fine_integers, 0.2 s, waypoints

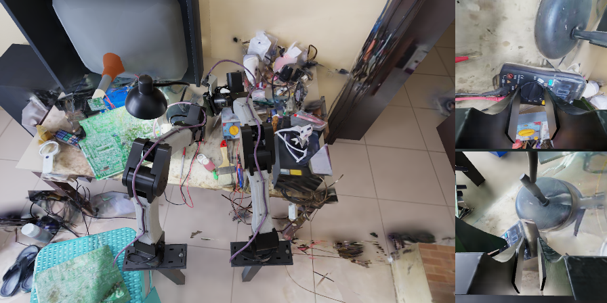R 555 21 113, 32 85 -41, 90 -41 -15, 18. L 486 55 64, 63 23 -74, 75 4 65, 35. Camera -181 -40 948, 53 -4 -85, -4 -100 2
55507,2117,11324,-18893,-10874,-10857,1838,48581,5492,6361,17536,19858,9029,3468

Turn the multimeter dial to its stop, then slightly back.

55507,2117,11323,-18894,-10874,-10857,1798,48757,5807,7442,19295,17434,10843,3138
